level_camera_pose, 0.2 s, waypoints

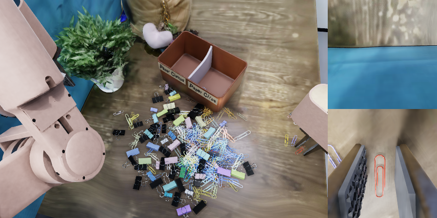R 284 580 161, 1 100 -1, 58 -1 -82, 17. L -252 380 213, 1 100 0, -22 0 -98, 82. Camera 592, -10 90 43, 99 11 0
R571645290501600499558499418017 L437595303501600500478500402082

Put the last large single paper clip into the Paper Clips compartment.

R571645290501600500558500419002
